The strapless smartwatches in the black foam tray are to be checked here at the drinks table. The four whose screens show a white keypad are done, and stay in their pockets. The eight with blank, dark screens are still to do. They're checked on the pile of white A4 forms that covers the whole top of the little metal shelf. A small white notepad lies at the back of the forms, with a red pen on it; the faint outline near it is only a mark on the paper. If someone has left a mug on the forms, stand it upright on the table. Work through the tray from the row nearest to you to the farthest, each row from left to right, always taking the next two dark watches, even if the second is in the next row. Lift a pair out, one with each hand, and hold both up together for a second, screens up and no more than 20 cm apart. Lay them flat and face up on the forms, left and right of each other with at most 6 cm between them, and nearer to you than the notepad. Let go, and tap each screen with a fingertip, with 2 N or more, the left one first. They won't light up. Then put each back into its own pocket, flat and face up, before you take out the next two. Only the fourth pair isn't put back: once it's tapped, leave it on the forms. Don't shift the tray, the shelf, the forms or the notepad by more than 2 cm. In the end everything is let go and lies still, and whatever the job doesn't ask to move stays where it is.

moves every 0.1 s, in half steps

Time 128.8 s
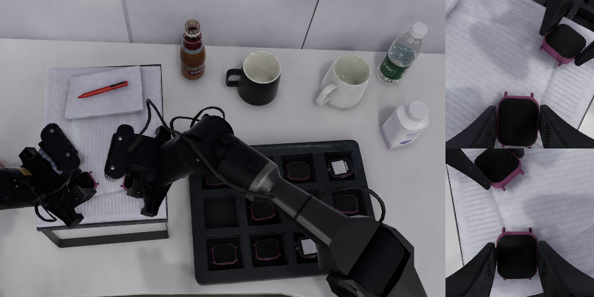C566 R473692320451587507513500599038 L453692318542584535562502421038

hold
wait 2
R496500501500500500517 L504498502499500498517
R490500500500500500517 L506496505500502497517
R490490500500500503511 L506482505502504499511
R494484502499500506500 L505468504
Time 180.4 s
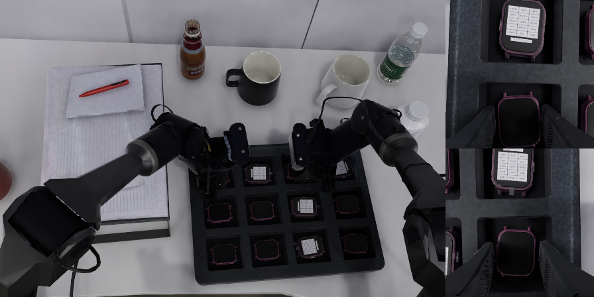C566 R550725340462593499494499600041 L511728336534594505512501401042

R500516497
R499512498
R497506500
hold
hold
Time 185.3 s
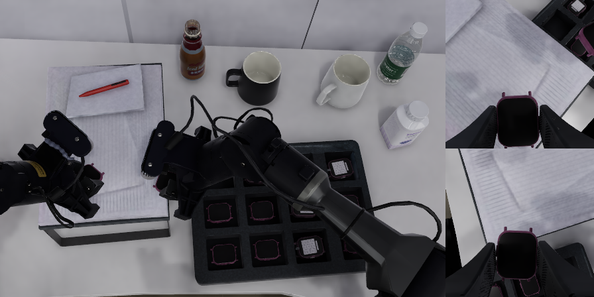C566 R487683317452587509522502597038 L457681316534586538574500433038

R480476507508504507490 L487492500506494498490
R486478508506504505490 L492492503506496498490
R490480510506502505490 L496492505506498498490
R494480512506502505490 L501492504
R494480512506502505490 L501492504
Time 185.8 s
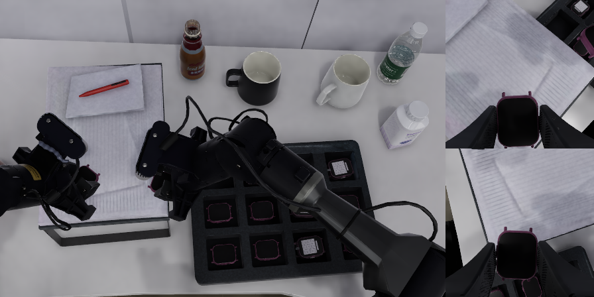C566 R485682316451587509523502597038 L456681316533586540576500435038

R497482512506502505490 L501490504
R497482512506502505490 L501492504
R497484510505502504490 L500494503
R498488507 L500496503
R499492506
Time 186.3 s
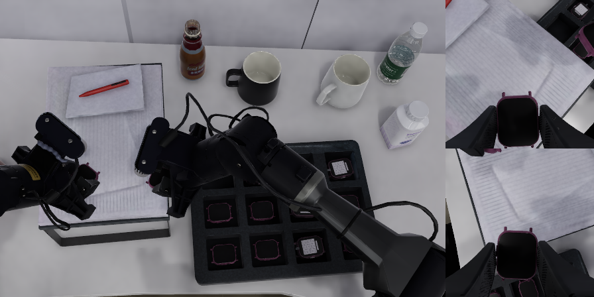C566 R485681317450586512523501597038 L456680316534585541576501435038

R501496502
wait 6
R482504503501496502490 L497508502500508500490
R466512506501490504490 L494518505500516500490
R450522508501486504490 L491530505500522500490
R444534505501484504490 L491542505497526500490
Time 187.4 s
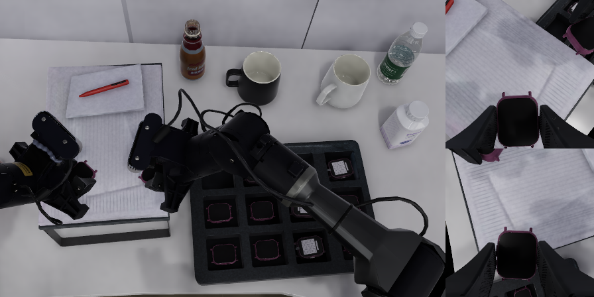C566 R481681320448584512521499598038 L454681317538583541571503429038

R457528500500488503490 L494540502496518501490
R463528498498490504490 L496540501496516501490
R466524498498490504490 L497538500494512499490
R468524497498490504490 L497538500496512498490
R476526495500492503490 L499538498494510499490
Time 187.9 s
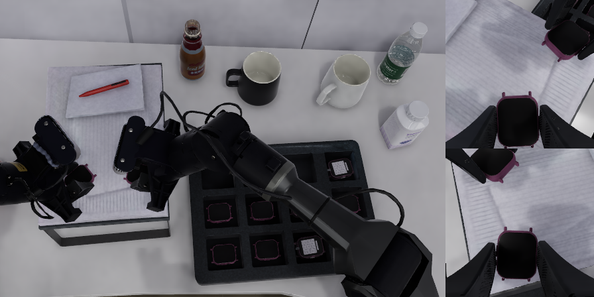C566 R475686321446583509516499599038 L453686318542583537563503422038

R485526494 L500536497494506499490
R490528493 L500534497
R493532490 L500532497
R494534489496496498490 L500532497
R495534491496496498490 L502532496
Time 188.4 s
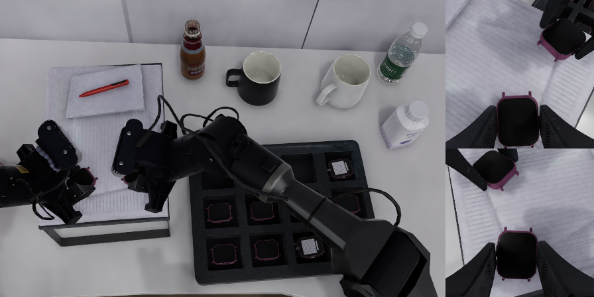C566 R473688321444582510515498599038 L453690318543583536562503421038

R495530491496498498490 L501528494
R495524491496498498490 L501522494
R495520491494498499490 L501516494
R497518490494498499490 L502516496
R497520490495496496490 L502516496494500499490
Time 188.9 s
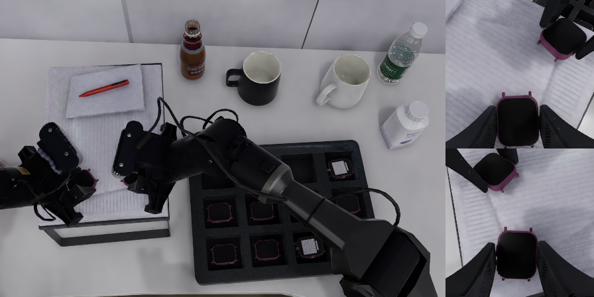C566 R473689321444582510515498599038 L453692318543583536562502421038

R498520491495496496490 L501512494
R498516491 L500508497
R500510493
R501504494
R501504494
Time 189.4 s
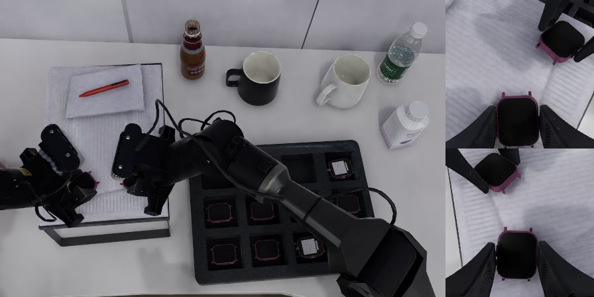C566 R473691320444583508514500599038 L453693318543584534562501421038

R502502496
hold
hold
hold
hold
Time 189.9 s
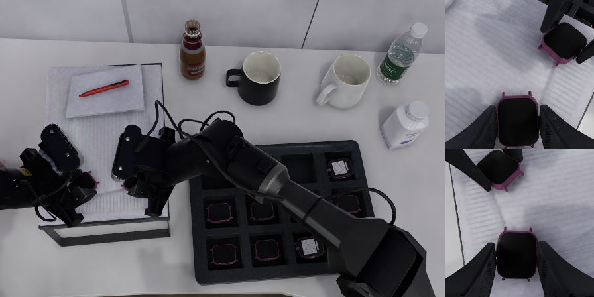C566 R473692320445583507513500599038 L453693318543583534562501421038

hold
R494498502501502502517 L504496502500498500516
R488498501501502502517 L508492504500498500516
R490488503501504502511 L505478504500496500511
R494478505 L504466505
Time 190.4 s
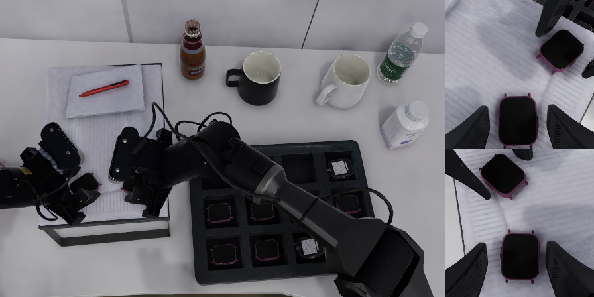C566 R472691319445583507513501599053 L453692319543583535563500423052

R498472507501506502500 L498464507503496500500
R500474507502506499500 L495468504
R502478509502506499500 L487480510502498499500
R502482509502506499500 L481488517502496499500
R504486515 L477502523
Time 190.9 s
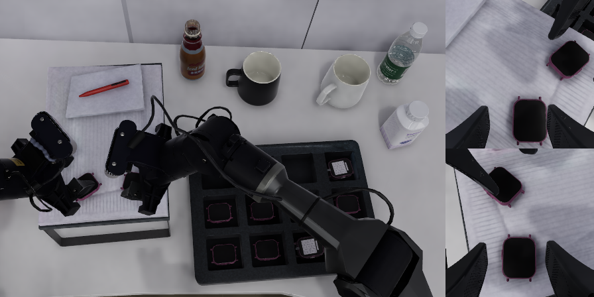C566 R471687320445583508516501599054 L451688321542582538566501425052

R504488522 L478510524
R506492528 L485520519
R508496534 L491526515
R511498537 L495530506
R511500537 L496534501
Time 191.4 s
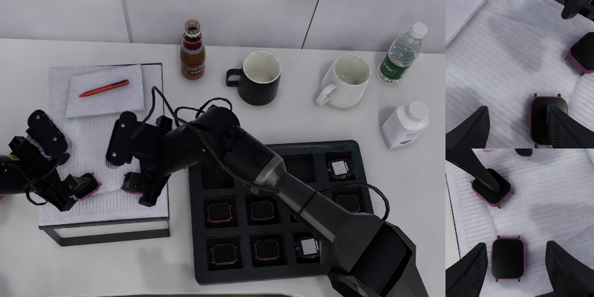C566 R472687323445583508516501599054 L449693324543582538566500425052

R508502530 L497524500
R504504525 L496522498
R503508520 L494522495
R503510518 L494522495496498505500
R504514515 L495502496496498505500
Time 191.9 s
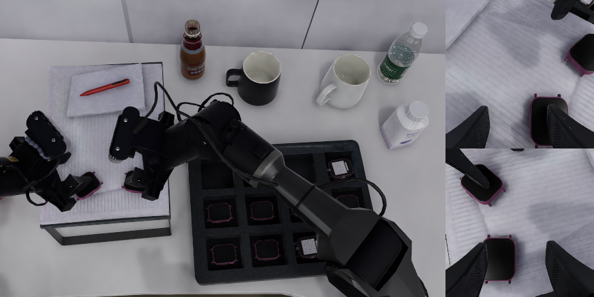C566 R472689326446584508516501599054 L449693325544580540566501425053

R503520513 L499482498495500504500
R503528513502504503500 L492468496496500505500
R504530515502504503500 L490458493
R505520514504504502500 L482454486500500503500
R505520514 L471454482502498503500
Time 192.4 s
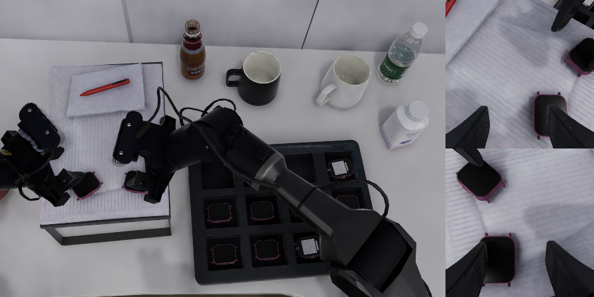C566 R472692326444583508516501599054 L447687324542582539567501426053

R505520514 L463454481509494505500
R505520514 L458456482516492508500
R504498512 L460462480519492511500
R503478513 L461468479517492509500
R513460513 L470478480513494507500
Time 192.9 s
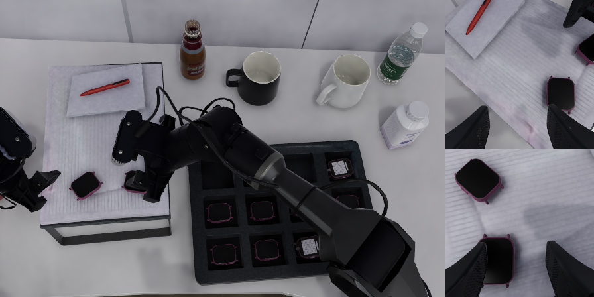C566 R472691326445583508516500599054 L438680322535579550572511432053

R523444510 L475486481510496507500
R539438511 L488488484506498505500
R547438515502504503500 L496490488
R548442516504504505500 L498492491
R537452512504504505500 L498494491
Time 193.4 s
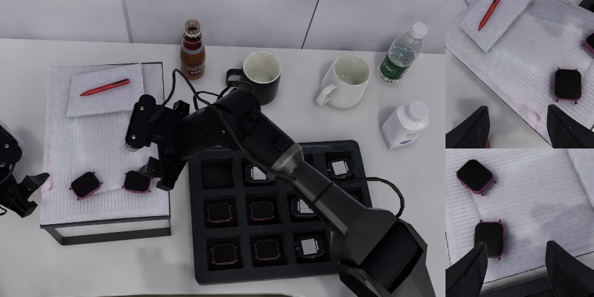C566 R479683329445583510517500599054 L435679321532578554573516434053

R532464506 L501494492
R528472501 L504494492
R528478501 L504494492
R526478500501500502500 L504494492
R523480500 L505494491
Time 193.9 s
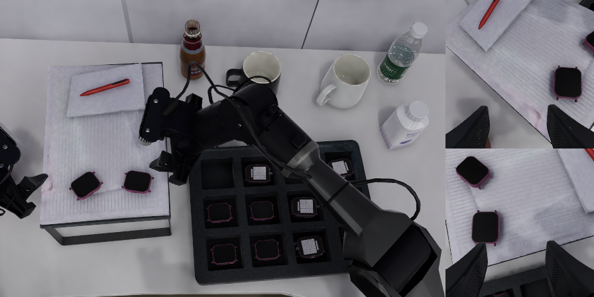C566 R483680330445583511518499598054 L434679320532578554573516433053

R523480500502502503500 L505494494
R523480500 L502496496
R520480500
R512480503
R508482501
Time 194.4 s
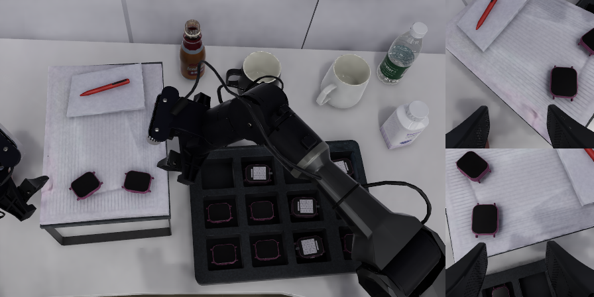C566 R486679330445583511518499598054 L435679319533578553573516433053

R506484501
R506484501
R506486501
R506486501
R504488502
R503492500
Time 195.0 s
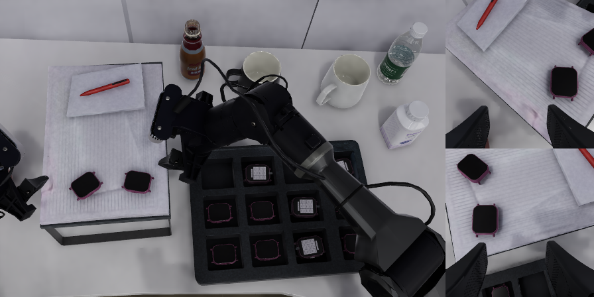C566 R487678330444582512518499598054 L435679319533578554573516433053

R500496500
hold
hold
hold
hold
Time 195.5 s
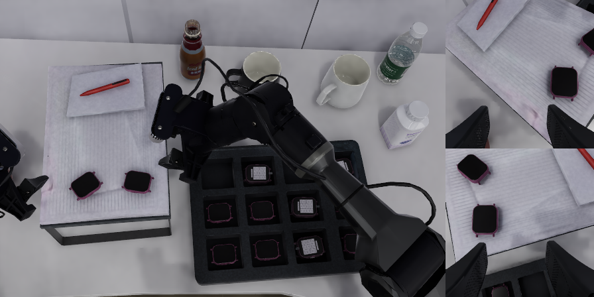C566 R487678330444582512518499598054 L435678319533578554573516433053

hold
hold
hold
hold
hold
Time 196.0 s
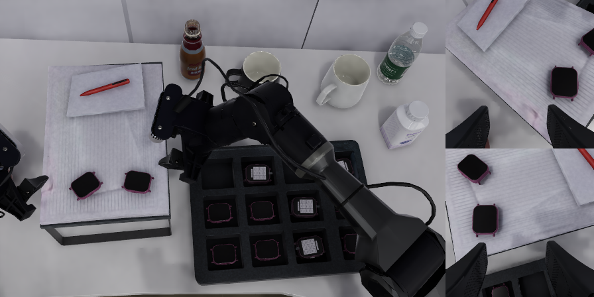C566 R487677330444582512518499598054 L435678319533578554573516433053

hold
hold
hold
hold
hold
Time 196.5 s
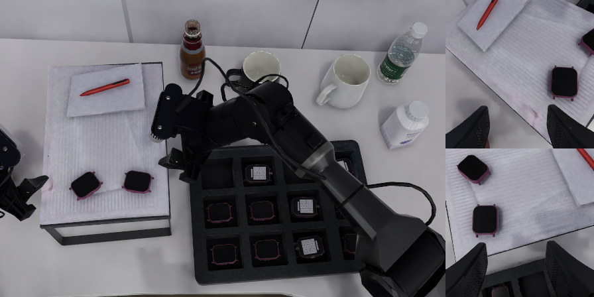C566 R487677330444582512518498598054 L435678319533578554573516433053

done
